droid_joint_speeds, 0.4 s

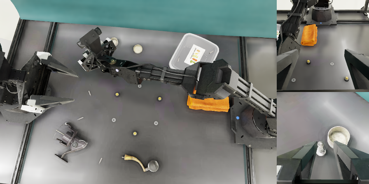R joints -12 57 -38 -62 28 75, 230 226 55, 56 66 -50, 76 -65 -1, 21. L joints 0 -54 66 0 -6 0, -3 174 286, 0 -99 -11, -100 0 1, 61. Camera -118 -21 722, 26 4 -96, 10 -99 -1

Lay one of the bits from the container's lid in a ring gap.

[0.00, 0.00, 0.01, -0.01, -0.01, 0.01, 0.62, 0.00, 0.00, 0.00, 0.00, 0.00, 0.00, 0.00]
